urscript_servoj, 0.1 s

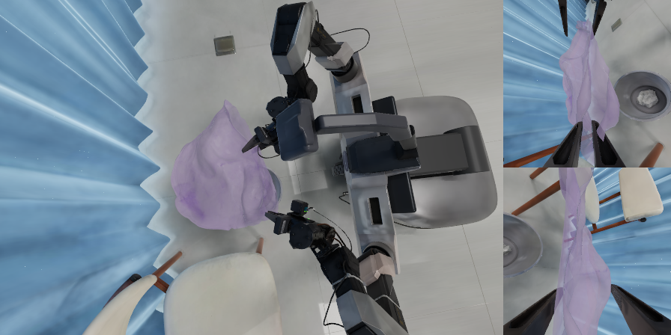R joints 63 96 -30 -72 -43 -101, 327 -50 548, 80 35 -48, 49 7 87, 60. L joints -55 68 -21 -38 34 81, 288 159 554, 68 -36 -64, -69 -3 -72, 12. Camera 340 125 1298, -2 -15 -99, -99 10 0
servoj([1.1065, 1.6833, -0.5275, -1.2608, -0.7547, -1.7637]) # right
rq_move(92) # right
servoj([-0.9565, 1.1822, -0.3728, -0.6660, 0.5907, 1.4137]) # left
rq_move(224) # left

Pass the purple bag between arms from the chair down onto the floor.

servoj([1.0850, 1.7015, -0.5503, -1.2530, -0.7399, -1.7601]) # right
rq_move(104) # right
rq_move(255) # left
